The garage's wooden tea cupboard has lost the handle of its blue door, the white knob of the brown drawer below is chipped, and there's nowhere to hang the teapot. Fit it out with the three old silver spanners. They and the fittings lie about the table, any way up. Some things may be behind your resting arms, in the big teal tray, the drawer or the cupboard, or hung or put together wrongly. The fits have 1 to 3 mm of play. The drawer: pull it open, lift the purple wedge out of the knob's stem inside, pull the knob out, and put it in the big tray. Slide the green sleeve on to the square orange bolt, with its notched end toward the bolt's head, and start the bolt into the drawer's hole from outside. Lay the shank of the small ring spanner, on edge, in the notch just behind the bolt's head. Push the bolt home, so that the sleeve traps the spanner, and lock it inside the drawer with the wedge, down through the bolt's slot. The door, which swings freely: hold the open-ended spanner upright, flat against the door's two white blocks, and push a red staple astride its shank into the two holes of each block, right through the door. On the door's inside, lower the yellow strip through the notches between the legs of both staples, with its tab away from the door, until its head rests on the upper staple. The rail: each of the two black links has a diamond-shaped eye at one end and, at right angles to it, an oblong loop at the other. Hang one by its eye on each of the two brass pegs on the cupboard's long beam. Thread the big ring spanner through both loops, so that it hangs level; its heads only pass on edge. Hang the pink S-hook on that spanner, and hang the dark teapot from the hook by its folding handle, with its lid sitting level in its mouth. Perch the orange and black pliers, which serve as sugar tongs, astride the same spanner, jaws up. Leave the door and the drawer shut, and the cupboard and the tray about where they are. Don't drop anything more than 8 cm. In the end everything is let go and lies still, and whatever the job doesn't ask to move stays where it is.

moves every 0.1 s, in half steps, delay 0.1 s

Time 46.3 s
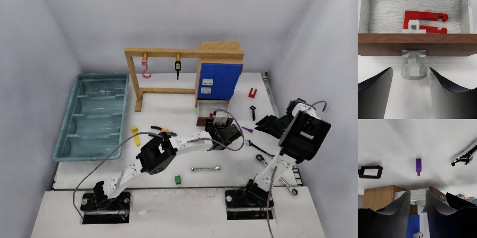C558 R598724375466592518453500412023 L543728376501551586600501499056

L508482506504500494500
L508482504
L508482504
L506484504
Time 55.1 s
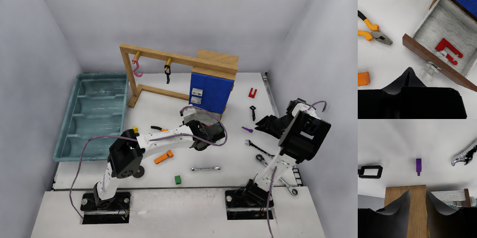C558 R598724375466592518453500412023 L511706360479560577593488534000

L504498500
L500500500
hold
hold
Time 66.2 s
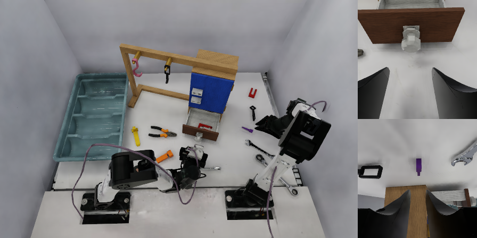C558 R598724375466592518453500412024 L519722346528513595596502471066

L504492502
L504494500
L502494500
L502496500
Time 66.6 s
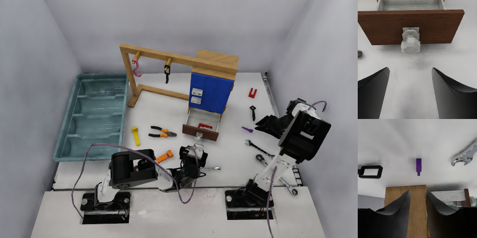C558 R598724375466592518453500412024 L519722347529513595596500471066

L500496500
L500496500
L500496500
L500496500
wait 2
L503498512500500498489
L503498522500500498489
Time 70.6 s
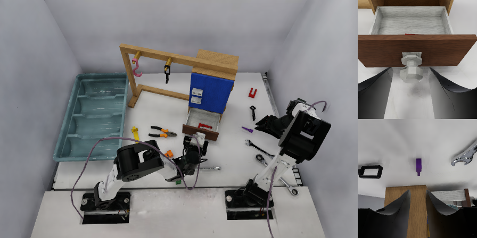C558 R598724375466592518453500412024 L523722360529512595596499471056

L500502500500500500460
L500502500500500500460
L500502500500500500467
L498502500500498500467
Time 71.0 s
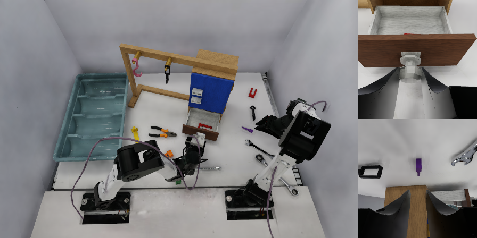C558 R598724375466592518453500412024 L523723360529512595596499471033

L498502500500498500467
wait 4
L498502494
L495500488
L495500484
L493500480
L489500476
L487500473
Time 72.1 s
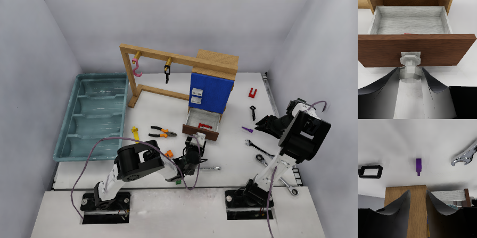C558 R598724375466592518453500412024 L523723360529512595596499471033

L487500473
L487500473
L485500469
L485500469
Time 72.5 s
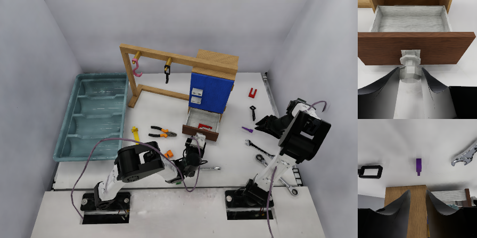C558 R598724375466592518453500412024 L523723359528511595596499472033

L484500467
L484500465
L482500465
L500500500500500500490
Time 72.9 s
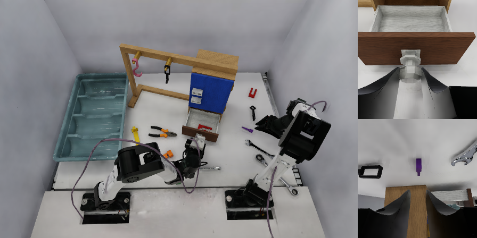C558 R598724375466592518453500412024 L522723357528511595596499472033

hold
hold
L504500496
L502500496
L500500500
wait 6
L502500502494496502490
L504500504488492505490
L502500502488492505490
L500500500490496504490
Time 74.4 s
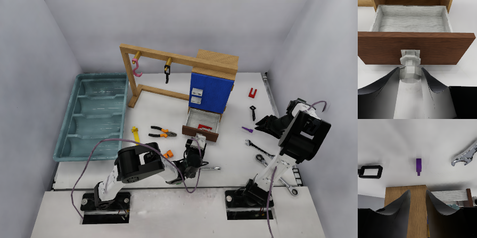C558 R598724375466592518453500412024 L523722358526512596597499474033

L496502490492500502490
L493502486494502502490
L493502480494502502490
L489502478
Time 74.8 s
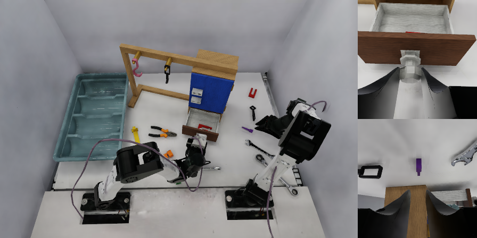C558 R598724375466592518453500412024 L523722358524514596597498476033

L487502479
L487504475
L487504469
L486504467
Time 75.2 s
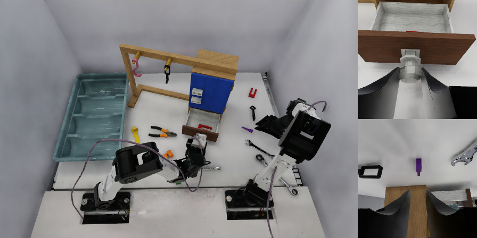C558 R598724375466592518453500412024 L523722357524515596597498476033

L486504465
L486504465
L486504467
L484502467
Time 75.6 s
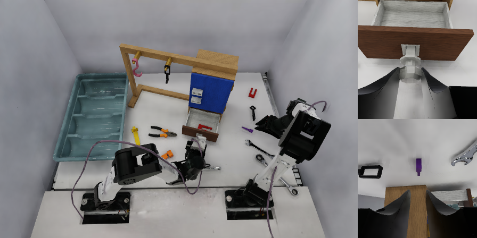C558 R598724375466592518453500412024 L522722355524515596597498476033

L484502467
L484502467
L484502467
L485500469
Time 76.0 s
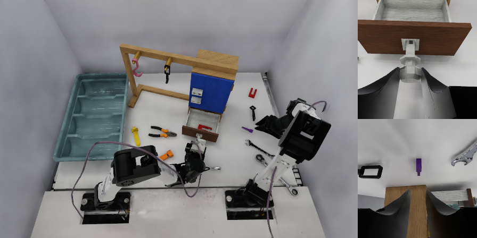C558 R598724375466592518453500412024 L522723352524515596597499476033

L485500469
L487498475
L487498481
L487496487
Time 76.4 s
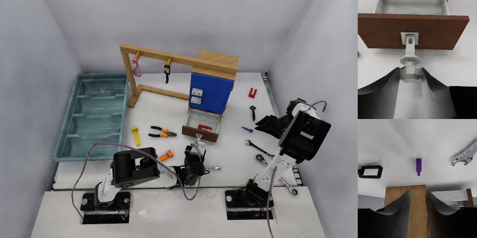C558 R598724375466592518453500412024 L521723349525516596597499475033

L488494491
L488492493
L490490492
L490490492
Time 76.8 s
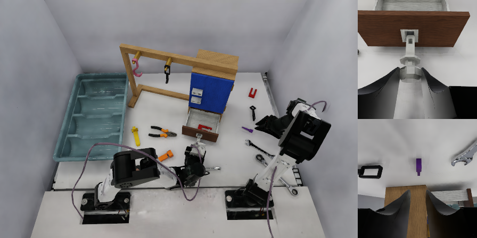C558 R598724375466592518453500412024 L521724349525516595597500475033

L490490492
L490490492
L490490492
L490490492
L492488494
L496488496
L498492498
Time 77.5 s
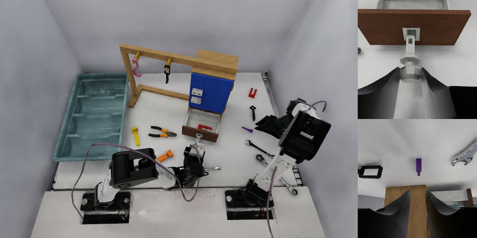C558 R598724375466592518453500412024 L520723348525517595597500474033

hold
hold
L496500500
L496500500
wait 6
R484494495504488496500 L492470494
R469486489508476492500 L487442487
R467486487508474492500 L487436485498500500490
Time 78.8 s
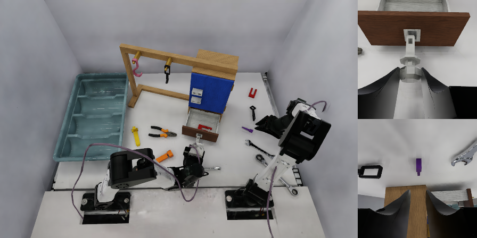C558 R598724375466592518454500411024 L519722347525517595597500475034

R459480486510466490500 L464446494492504506490
R457478486509462488500 L436476503487506517490
R459482482507464488500 L426502507483508523490
R457484478507464486500 L423512516479512525490
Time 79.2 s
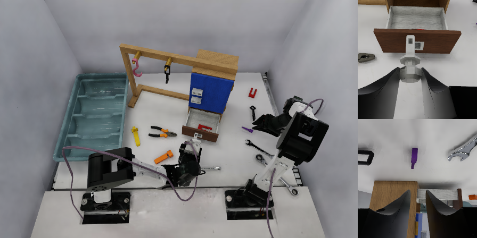C558 R593721374467593518467507406024 L514710345526518595596498474034

R461484476507466486500 L423516520477514525490
R461484476507464486500 L417522520473518527490
R463484478507464486500 L415520520473520527490
R463486478507464488500 L419518520471522527490
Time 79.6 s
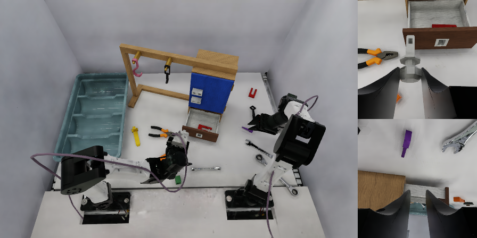C558 R587719372469594517482512402024 L500707349527528592596502472034

R465488476507464488500 L419520518471522531490
R467488476507464488500 L419520516472524533490
R467488476509462486500 L419522514472526535490
R469488475509462486500 L419522514472526535490
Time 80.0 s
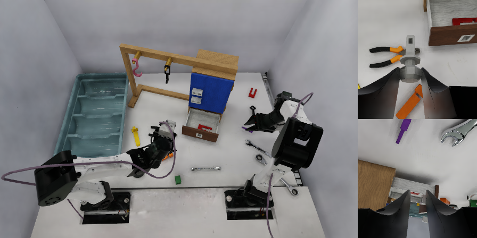C558 R581716370471594516499517401024 L486704354527539588594506468034

R477494479508472490500 L448526504477524529490
R479494479508472490500 L450522504477524527490
R479494479508472490500 L450514510475526525490
R473492479509466488500 L435500521475524523490
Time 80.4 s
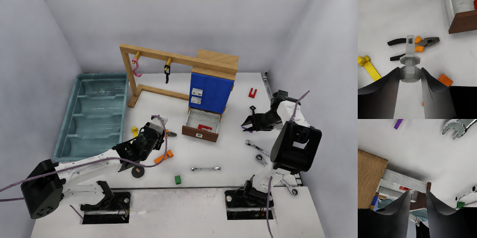C558 R578715368472595516513521403024 L474706356527551582591513462034

R479492483508472490500 L455490520483520517490
R481492483508472490500 L465480520485524513490
R481496481508472490500 L463480522483526513490
R477494477507468488500 L443474531481524515490
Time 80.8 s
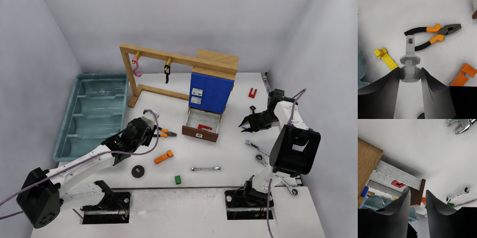C558 R574713366473595517525524406024 L463706359524561576589518458034

R481496481508474490500 L461474528486520511490
R483494483508472490500 L465476524486524511490
R485496483510472490500 L461482522484526509490
R481496481509466488500 L443480531480524511490
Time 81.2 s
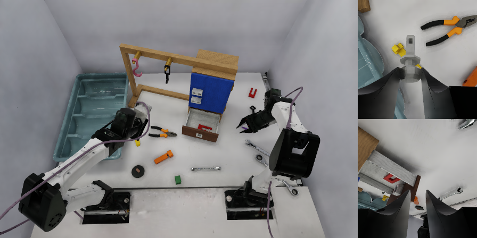C558 R571711364474595518537527411024 L453703363522567571587519454034

R485496483508474490500 L459484530486520507490
R485494485510472490500 L465488526484526505490
R487496483510472490500 L459490524482526503490
R483496481512466489500 L441484533482526503490
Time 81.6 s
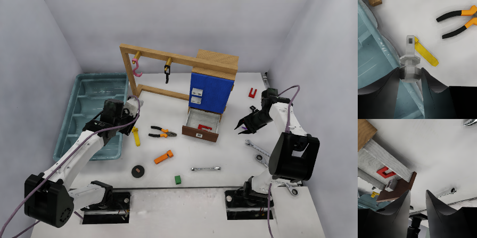C558 R569710363475595518549529418024 L443700366520573565585520451034

R487498485510472492500 L457482532488522501490
R487498487510472490500 L463488526488526499490
R487500487510470490500 L459492524486526495490
R483498485512468489500 L443488533484524493490
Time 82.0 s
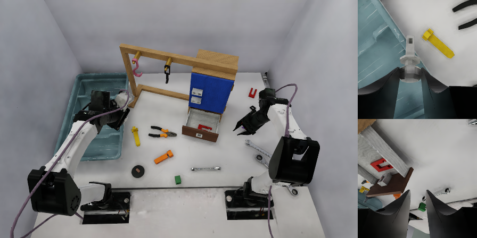C558 R566709361475595519559531426024 L432698370520578559583519447034

R483496485514466489500 L428490535483522489490
R485496485516464489500 L433494529483526485490
R485496487515464487500 L435498523483528481490
R492500492512472489500 L461500516489528482490
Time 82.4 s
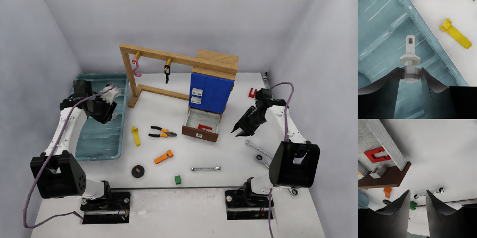C558 R563708358475595521570533437024 L418697374522582552582513444034

R490498494514466489500 L471518513491526480490
R488498493517462487500 L472534511493526478490
R484496491521454487500 L483560515495522478490
R482494491523452487500 L489578519499516482490
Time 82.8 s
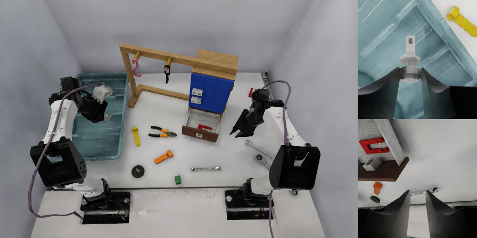C558 R561707356475594521580533450024 L409700375529585545579505439034

R488494501520462489500 L511566518503516486490
R490496504520462489500 L517576517505514486490
R488498507522460489500 L515582523507512488490
R490498508520464489500 L515574523507510488490
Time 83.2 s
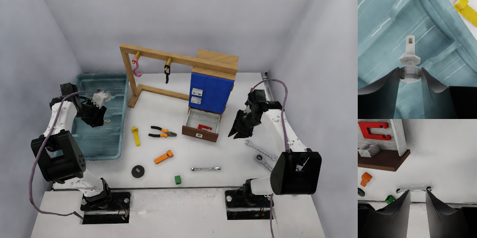C558 R559706354474594523589533468024 L408710374531585542578502437034

R488496509524460489500 L515568521507510488490
R488496511526458489500 L513552525510510490490
R485496513527452487500 L511536526510510490490
R483494515529448487500 L513528521507510488490
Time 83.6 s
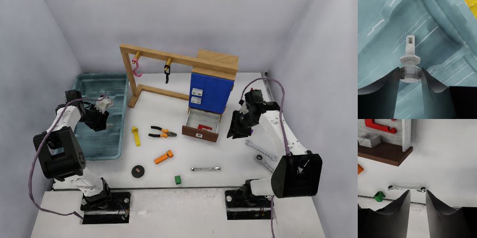C558 R557705354473593525594531487024 L408719375532585542578502437034

R481494519529446487500 L515518517505510488490
R483496521530446489500 L517514513503510488490
R481494525532446489500 L516516509501508488490
R479494529532446489500 L518516507501508488490
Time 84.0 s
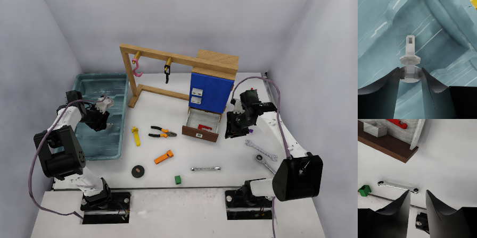C558 R554705354471592526596527512024 L407720376531584544577504437034

R476492533532446491500 L516516507501508486490
R476492535532446491500 L516516507501508486490
R474492541532446491500 L516514507501508486490
R470492545532444491500 L518514507501508486490
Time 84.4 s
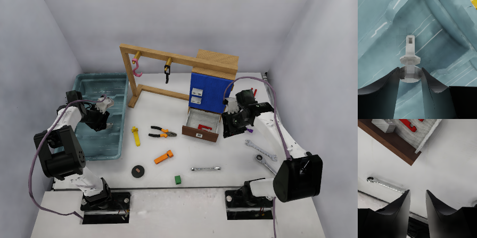C558 R552705355469591528591520537024 L407720376531584544577504437034

R464492552532444493500 L518514507501508486490
R463492556532444493500 L518514507501508486490
R459490564534444494500 L518514507501508486490
R455488566534446494500 L518514507501508486490
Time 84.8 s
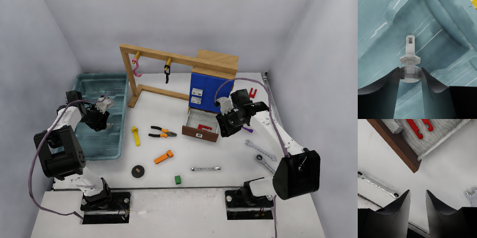C558 R549706358467590528580511559024 L407720376532584544577504437034

R451492570534444496500 L516514505501508488490
R447494575532444495500 L512508505502506492490
R444498579532442495500 L506502504502504494490
R440500581532442495500 L504498502
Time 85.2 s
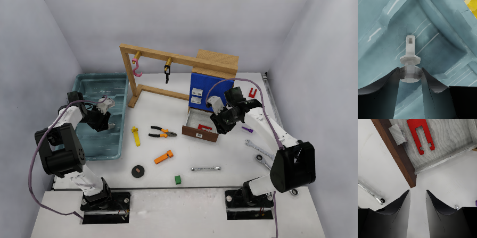C558 R545708364464589527563502577024 L409722377536583543576501435034

R449496566528454499500
R453500560526460501500
R457500556524464501500
R455500556522466501500
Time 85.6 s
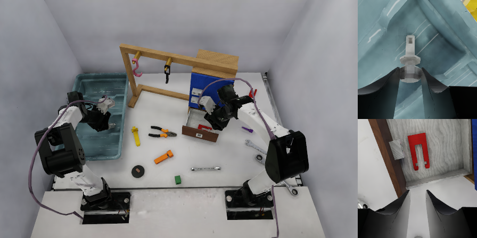C558 R540710370462589525546494588024 L409722377537583543576500434033

R458504550520474503500
R464504542516482505500
R468504536514488507500
R469508529512490507500
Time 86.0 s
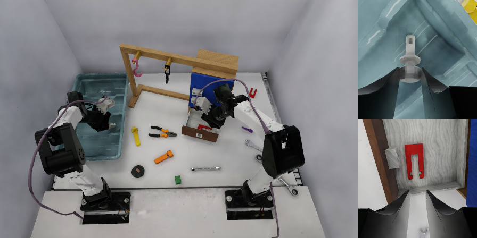C558 R538713373461589525538490592024 L410722377538582543575500434033

R471512525510490506500
R471516523508492506500
R475518517506492506500
R477516515504494506500
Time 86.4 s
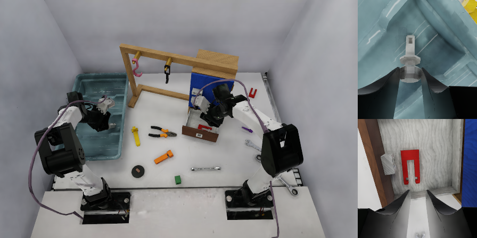C558 R536713376460588527536488592024 L410722377538582543575500434033

R480512511504494504500
R480508511504494504500
R480508509504494504500
R482508509504494504500
R482508509504494504500
R482508509504494504500
R482508509504494504500
R482508509504494504500
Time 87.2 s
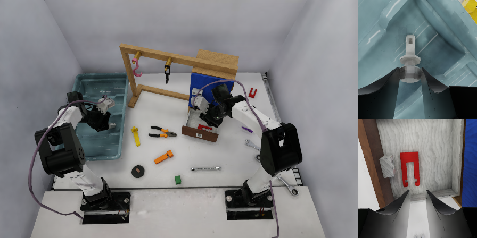C558 R536714376460587527536487593024 L410722377538582543575500434033

R484508507504496504500
R490506504
R494502502
R496498504
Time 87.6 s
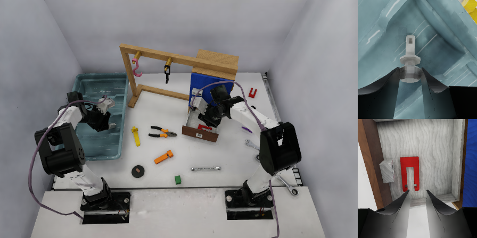C558 R534715377459587528534486593024 L410722377538582543575500434033

hold
hold
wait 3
R494516502
R490528504500498500500
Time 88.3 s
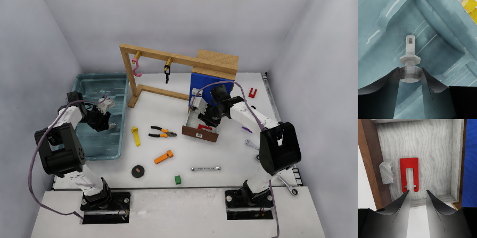C558 R534715377458586528534486593024 L410722377538582543575500434033

R488538505
R490538502
R492528504
R494520506
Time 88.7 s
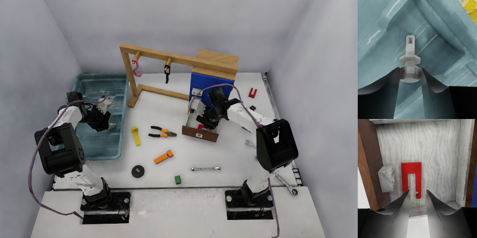C558 R532721377458587527532487594024 L410722377538582543575500434033

R494516508
R496518506
R496520504
R496520502
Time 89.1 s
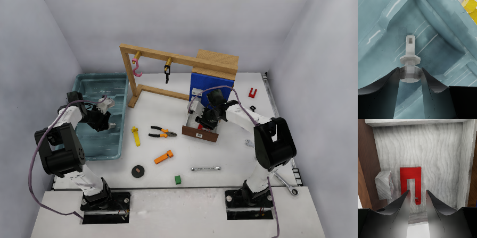C558 R531724378458586527532486594024 L410722377538582543575500434033

R498514502
R500508502
hold
hold
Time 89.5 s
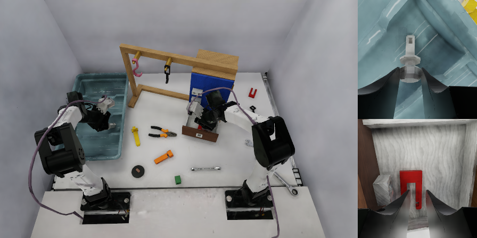C558 R530725379457586527531486594024 L410722377538582543575500434033

R504502498
R504502498
R504502498
hold
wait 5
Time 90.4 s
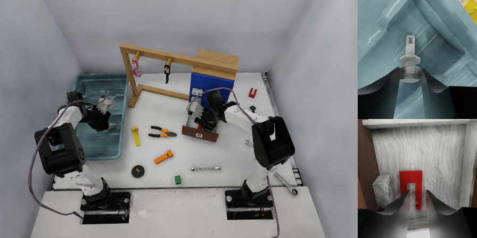C558 R530726378457586528532486594024 L410722377538582543575500434033

hold
R502506502
R500510504
R498516504
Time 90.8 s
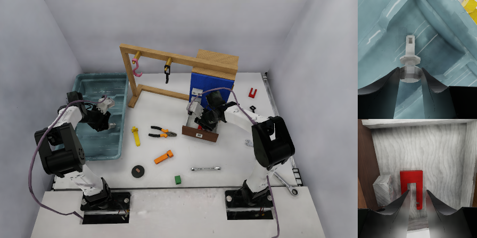C558 R531726378458586528533486594024 L410722377538582543575500434033

R496520506
R498516504
R498510504
R498504502
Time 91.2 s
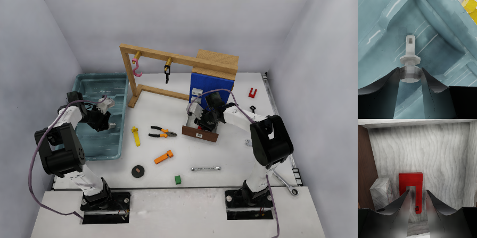C558 R530728379458586527533486593024 L410722377538582543575500434033

R498502504
hold
hold
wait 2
R500502502500498498476
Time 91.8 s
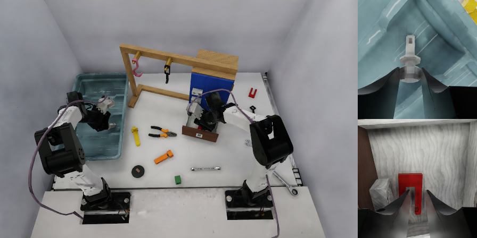C558 R530728379458586528533486593024 L410722377538582543575500434033

R500500502500498498476
R500500502500498498485
R500498502500498498490
R500498502500498498490
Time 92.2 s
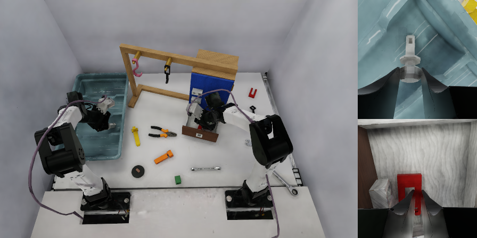C558 R530729379458586528533486593010 L410722377538582543575500434033

R500500502500498498490
R500482502 L500500500500500500516
R500464502 L500500500500500500516
R500436502 L500500500500500500515
R500406502
R502386502 L496480494
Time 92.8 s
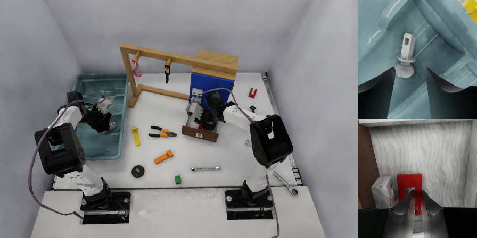C558 R531727378459588526533488594010 L410722377538582543575500434048

R508374496504496502490 L492460490
R533404478502486504490 L485434483
R558440465500476506490 L485414475
R568472455496470506490 L491412470
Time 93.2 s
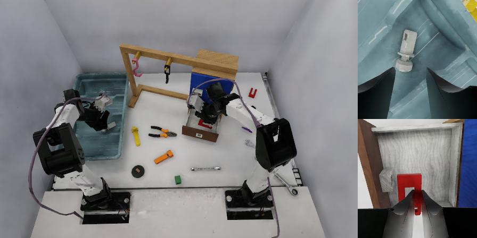C558 R531714379458587526531487594010 L407717377537582543576499435048

R580488458494466504490 L494410466
R578492458494458504490 L498416462
R591492468494456506490 L498418460496506496500
R579494480496470506490 L504440466498506496500
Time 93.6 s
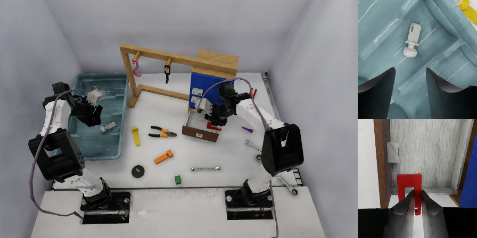C558 R540713373455588517516489598010 L404704375535582544577502436048

R500500500500500500490 L500500500500500500500
R500500500500500500490 L500500500
R516496503 L500506502
R510494500 L502504498
